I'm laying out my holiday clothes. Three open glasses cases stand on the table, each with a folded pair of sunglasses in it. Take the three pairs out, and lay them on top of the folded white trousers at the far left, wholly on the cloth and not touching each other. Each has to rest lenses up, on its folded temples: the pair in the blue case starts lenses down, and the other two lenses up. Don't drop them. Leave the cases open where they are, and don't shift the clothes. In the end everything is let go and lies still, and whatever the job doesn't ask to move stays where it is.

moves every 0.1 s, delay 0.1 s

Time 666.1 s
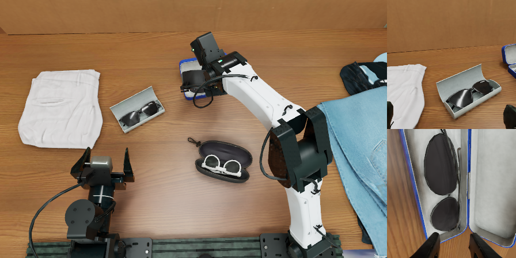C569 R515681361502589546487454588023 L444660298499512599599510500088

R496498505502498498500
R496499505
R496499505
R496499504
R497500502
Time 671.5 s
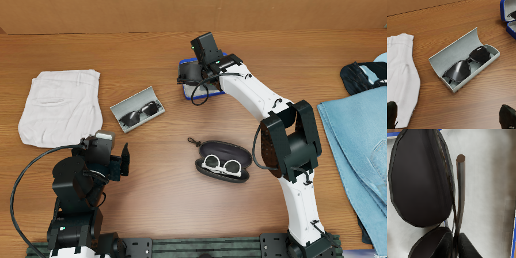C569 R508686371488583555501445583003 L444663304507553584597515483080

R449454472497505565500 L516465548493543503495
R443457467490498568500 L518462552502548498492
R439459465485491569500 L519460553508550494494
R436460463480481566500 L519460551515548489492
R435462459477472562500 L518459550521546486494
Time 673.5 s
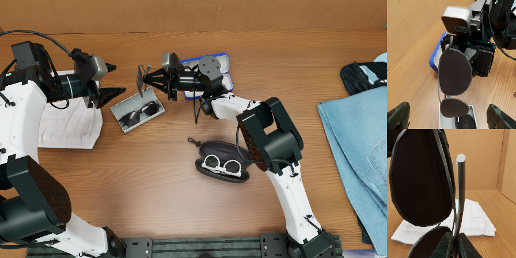C569 R463661350400494502502500600003 L452646340581541543542512410061

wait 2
L504504503498499500500
L509507505497499499500
L519512509495500499500
L528519509492502498500
L533523507490504498500
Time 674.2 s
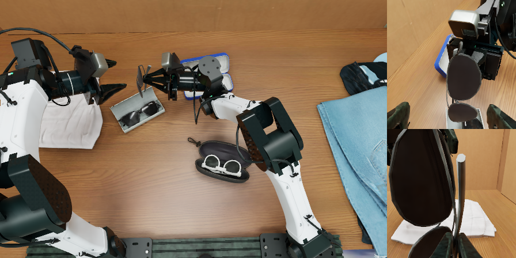C569 R463661350400494502502500600003 L452645343580540545542515411061

L530524505490504499500
L523519504492504500500
L519514505495503501500
L513508504497502501500
L509504502
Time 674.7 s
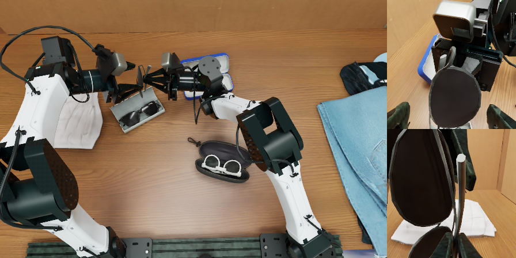C569 R463661350400494502502500600003 L463652345585540535536506407061

L506502502
L505502501
L505502501498500502494
L504502501499500502494
L503502500499499501489
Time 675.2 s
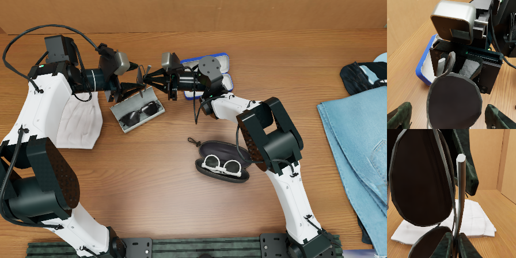C569 R463661350400494502502500600003 L464652346585541534535506407057

L501502500499499501489
L500502499499500500489
R499500498 L499502499500500500489
R499500497 L498502499500499501489
R499500497 L498502499500500501489
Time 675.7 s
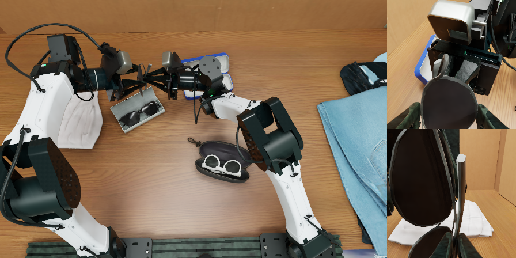C569 R463661351400493504504500600003 L465652346584541534535505407043

R499500497 L498502499500500500494
R499500497 L499502499500500501494
R499500497 L500502499500500500494
R499500497 L500502499500500500504
R499500497 L499502499
R499500498
R499500498
R499499498
R499499498
R499499498
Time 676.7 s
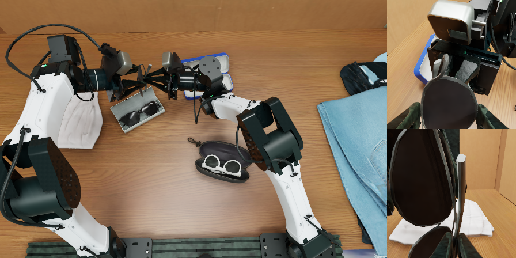C569 R463661351400493504504500600003 L465653346584542534535504407043

R500498498
R500498498
R500498499
R500498499
R500498499
R500498499
R500498499
R499498499
R500498499500500500520
R500498499500500500520
R500498501500501501512 L500498500
R503498507500504501500 L501496501
R504498508500504501500 L501496501
R503499507499504500500 L501496501
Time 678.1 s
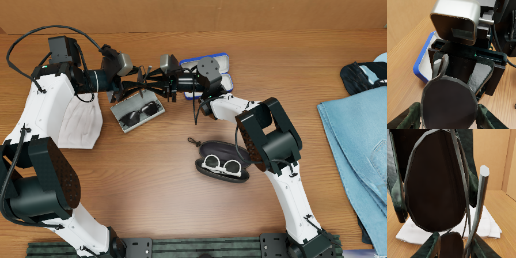C569 R462661348400494499499500600023 L465654345584542534535505407043

R507499507498504500500 L495493498501498499500
R510500506498505500500 L489491496501496500500
R519500504496505498500 L472492494504492507500
R529497506495507498500 L456491493507489514500
R538490511495510498500 L438498495511487528500
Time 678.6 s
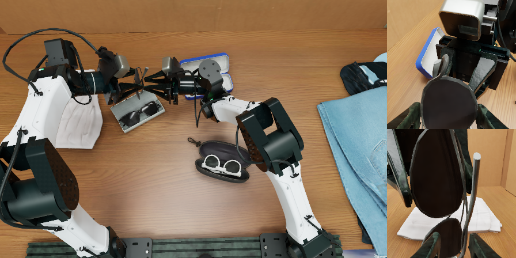C569 R464664347400495502502503600023 L460654345581544538539506408043

R542488514494512498500 L428508496512487540500
R547488516493514497510 L422521497509490550500
R550488517492516497510 L417528499505492555500
R554487517492518497513 L413531499499496558500
R557486518492520497509 L409530499495498559500
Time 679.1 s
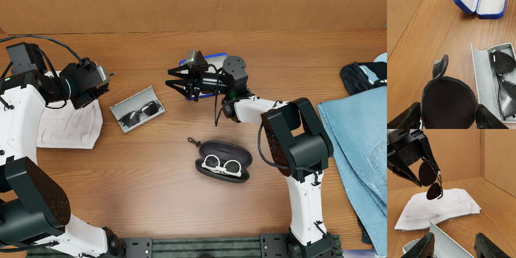C569 R482660351402500518517512598034 L434660345546571553540537416043

R558485519493521497512 L409529501490501557500
R558485521494521497509 L410532503485502554500
R558486521495521497512 L424531501483502544500
R558487521496521497509 L437527498484502536500
R557488519497520497511 L452521497487502526500
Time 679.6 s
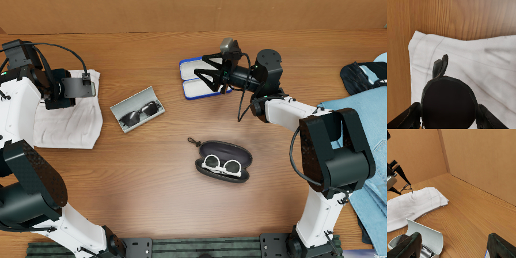C569 R505654358410508542543521588054 L406674345496591542510542410043

R555488519497520497508 L461518498488501520500
R548491516498517497509 L471520499490500513500
R541493513498515497505 L479523499491499508500
R530497509499511498500 L485522499493499504500
R522499506499508498500 L487519501495499503500
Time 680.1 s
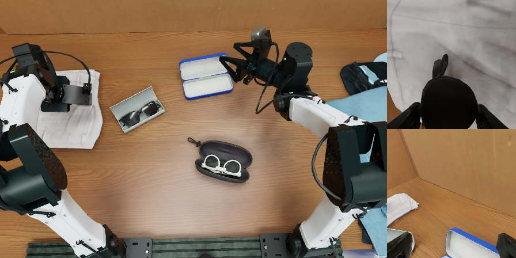C569 R524648364421512560561523576068 L397684344482594529500529404043

R514501503499505498500 L488509502497499503500
R509502502499503499500 L489502503499498503500
R507501501 L489498503500498503500
R506502501 L490498503500498503500
R506502501 L490498502500498503500
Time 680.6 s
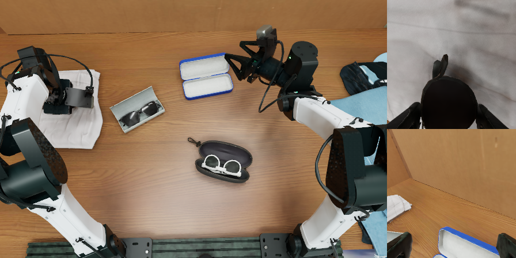C569 R527648365424513563564523573068 L397688344482595526500526403043

R506502501 L490498502500498502500
R505502500 L492499501
R503501500 L494500500
L498501499
hold
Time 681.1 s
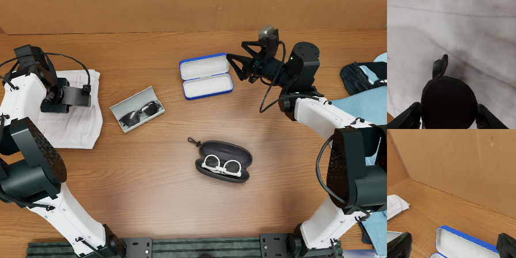C569 R528648365425513564565523572068 L395687345480594526501527404043

hold
hold
hold
L501500500500500500519
L500500500500500500519
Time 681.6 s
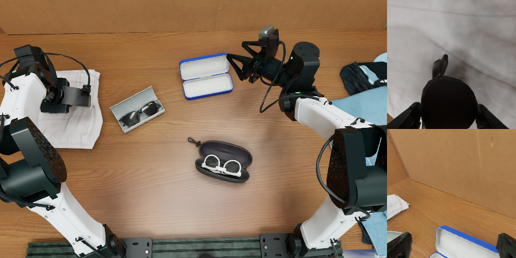C569 R528648365425513564566523572068 L394687344480595525501526403046

L500500500500500500511
hold
hold
hold
L501494498501500501500
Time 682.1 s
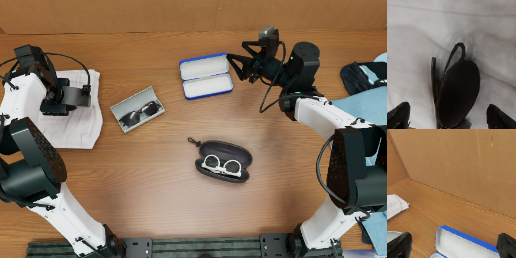C569 R528648365425513564566523572068 L394687344480595525501526403061

L500488496502500501500
L504472491505499502500
L508457486508499503500
L526452479508499501500
L543457476508499498500
L563475472504499494500
L577491471500500491500
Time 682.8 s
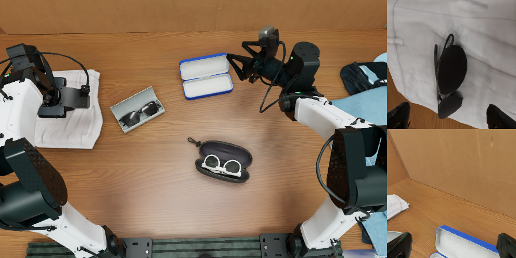C569 R528648365425513564566523572068 L401675338478593531501532405061

L582498470499501490500
L581498470500501489500
L581496470500501489500
L581496470500502489500
L581497469499503489500
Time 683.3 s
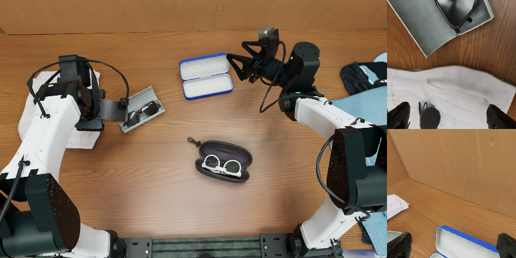C569 R528648365425513564566523572068 L432675327488595528497527404061

L580499467498504489500
L579499467498505490500
L579500466497505490500
L579500465496506490500
L578501464495506491500
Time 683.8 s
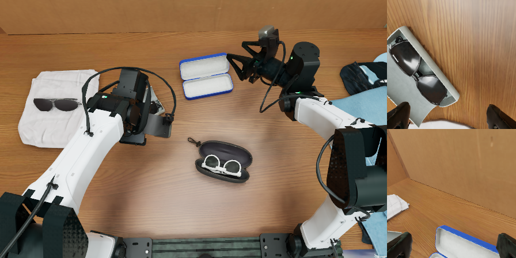C569 R528648365425513564566523572068 L460675318498597525488524404061

L577501463494505492500
L576501465494505492500
L577500469494504493500
L578501470494503493500
L579501470494502494500
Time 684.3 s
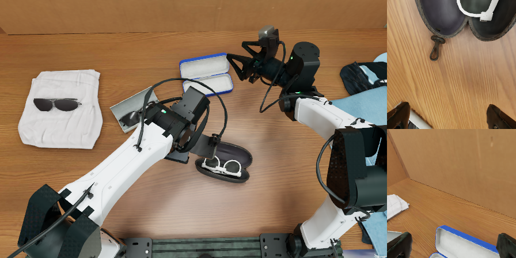C569 R528648365425513564566523572068 L491675305506598518476519405061

L578501470493501494500
L568507472493500496500
L559512473493498497500
L536516479493497500500
L519517485493497501500
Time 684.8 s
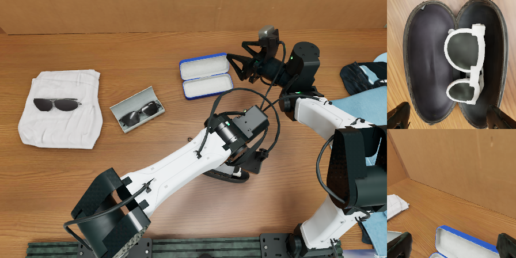C569 R528648365425513564566523572068 L522679295509599511470513406061

L508510491495497500500
L506504493497498499500
L506499493498499498500
L506499493498500498500
L506499493
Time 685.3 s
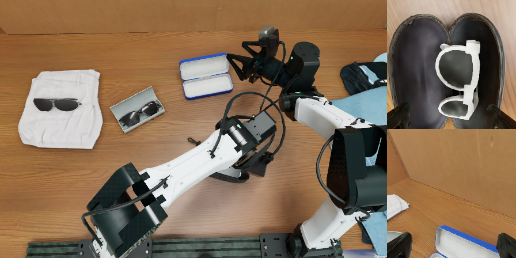C569 R528648365425513564566523572068 L524683294507599508471509405061

L505499493
L505499494
L504499495
L503499496
L501500498
